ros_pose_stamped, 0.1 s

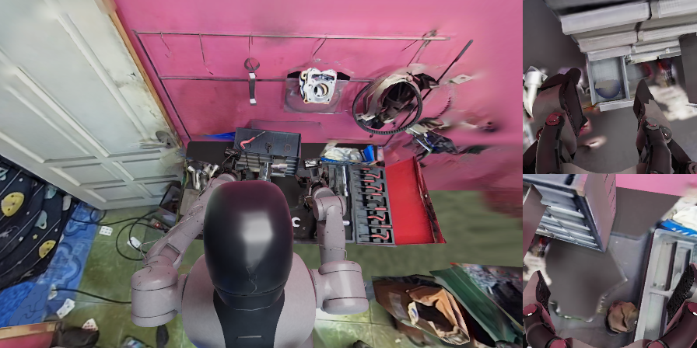R 462 -248 189, 81 11 -57, 14 -99 0, 121. L 520 56 128, 68 -20 -70, -29 -96 0, 48. Camera -20 -27 1283, 41 -2 -91, -3 -100 0
right_pose: {position: {x: 0.4619, y: -0.2483, z: 0.1894}, orientation: {x: -0.884, y: -0.062, z: -0.462, w: 0.032}}
right_gripper: {position: 0.1206}
left_pose: {position: {x: 0.5197, y: 0.0562, z: 0.1283}, orientation: {x: 0.913, y: -0.133, z: 0.381, w: 0.056}}
left_gripper: {position: 0.0476}

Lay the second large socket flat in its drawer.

left_pose: {position: {x: 0.5186, y: 0.0566, z: 0.1266}, orientation: {x: 0.915, y: -0.132, z: 0.378, w: 0.056}}
left_gripper: {position: 0.0480}
